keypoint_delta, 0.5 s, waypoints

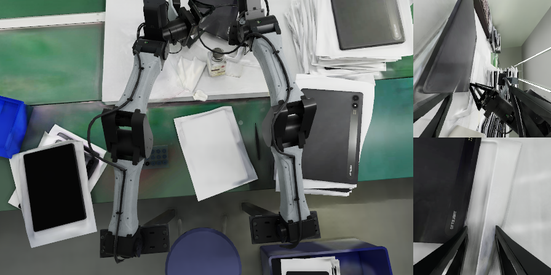R 120 719 501, -4 85 53, 99 8 -7, 45. L -4 652 510, 78 30 55, 32 -95 6, 97. Camera 766, 0 98 20, 100 0 0

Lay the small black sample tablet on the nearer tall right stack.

R496503501490497500499501502 L508489501505491483515485498
